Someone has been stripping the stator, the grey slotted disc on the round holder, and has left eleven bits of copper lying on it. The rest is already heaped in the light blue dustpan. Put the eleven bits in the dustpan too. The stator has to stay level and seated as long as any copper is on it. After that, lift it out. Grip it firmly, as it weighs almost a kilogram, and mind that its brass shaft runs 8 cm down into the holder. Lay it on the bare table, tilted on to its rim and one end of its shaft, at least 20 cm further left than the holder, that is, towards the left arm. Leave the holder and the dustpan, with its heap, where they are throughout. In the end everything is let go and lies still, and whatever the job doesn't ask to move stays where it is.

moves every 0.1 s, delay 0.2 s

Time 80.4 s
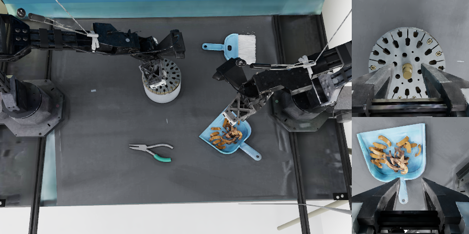C574 R558712317500600500577500564029 L501718352535594506519499402037

L496511499
L495512499
L497508499
L498505499
L499503499
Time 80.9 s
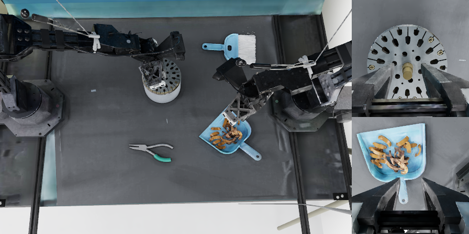C574 R558712317500600500577500564029 L500720352533594505519499402037

hold
hold
hold
hold
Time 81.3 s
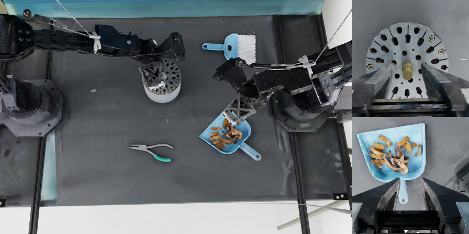C574 R558712317500600500577500564029 L500721352532594505519499402037

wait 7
L500500500500500500463
L500500500500500500463
L500500500500500500477
L500499500500500500487
L500500500500500500487
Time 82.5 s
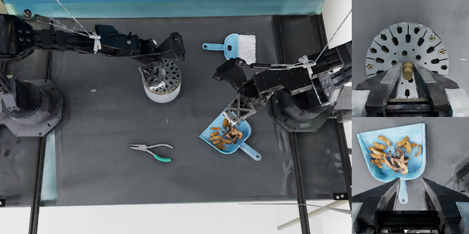C574 R558712317500600500577500564029 L500721352532594505519499402014

L500500500500500500487
L502495501
L503491500
L504482501
L504474501
L507463501
L509454501501501495490
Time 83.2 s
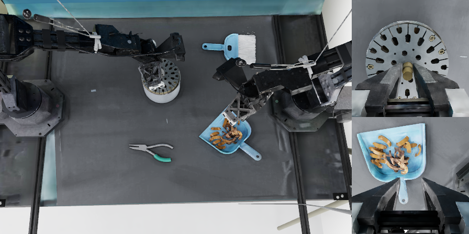C574 R558712317500600500577500564029 L498720352528596504519499402014

L509446503501500494490
L509441502501500493490
L509438502502500493490
L509438501502500492490
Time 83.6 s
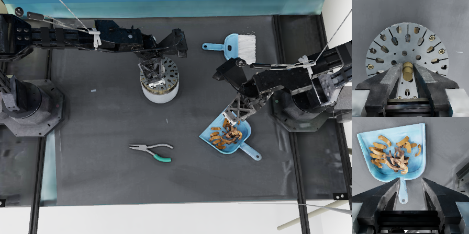C574 R558712317500600500577500564029 L499714352525597504520499402014

L507444502502500492490
L507449502502500492490
L506459502501500492490
L506466502501500492490
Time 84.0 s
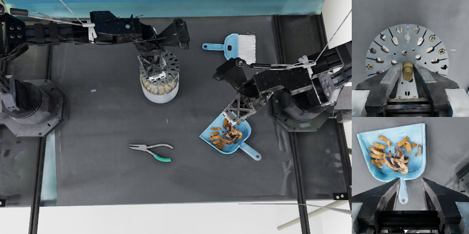C574 R558712317500600500577500564029 L499703352525597504520499402014

L506469501502500492490
L506471501502500492490
L507470502502500492490
L506470502501500492490
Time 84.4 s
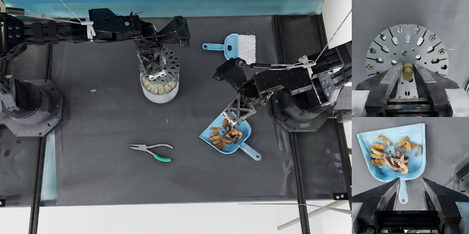C574 R558712317500600500577500564029 L499702352525597504520499402014

L505476501501501494490
L503486500501500496490
L501496500
hold
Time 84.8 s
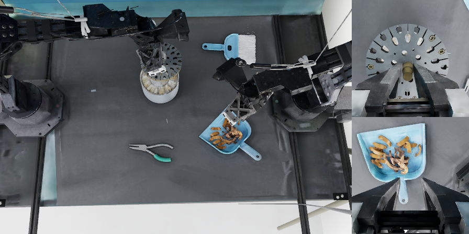C574 R558712317500600500577500564029 L501695352531595505520499402014

hold
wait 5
L492500503
L484501505
L471502509
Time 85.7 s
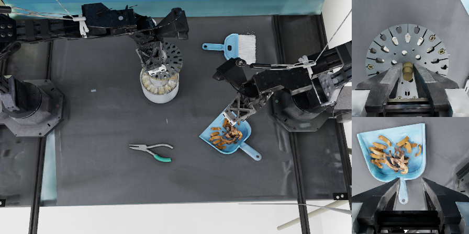C574 R558712317500600500577500564029 L501694352533594506520499402014

L461504515
L449505519497498506490
L442506521494495510490
L441511520490492517490
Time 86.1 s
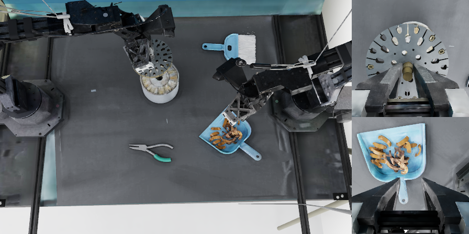C574 R558712317500600500577500564029 L489693356533594505519499402014

L444515517487490521490
L449520513486490523490
L452522510486490524490
L457526508486490525490
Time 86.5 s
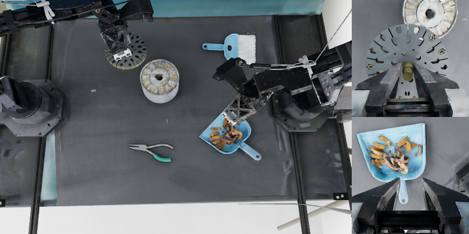C574 R558712317500600500577500564029 L470694362515599497531492405014

L459533507486490527490
L461538507486490528490
L462541507487490529490
L460545507487489530490
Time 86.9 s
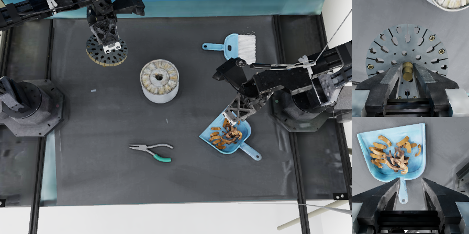C574 R558712317500600500577500564029 L458700366493599485544490411014

L460548506488490530490
L463550504489491528490
L466551502490492526490
L473548499492495519490
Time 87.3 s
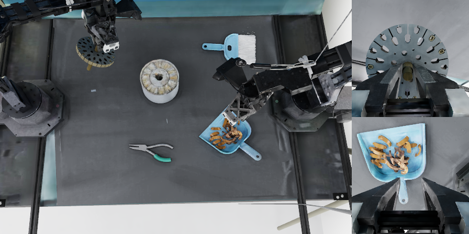C574 R558712317500600500577500564029 L447713370470592473557495418014

L477546497493497514490
L483540495494498510490
L485535493494499509490
L486528492494499508490
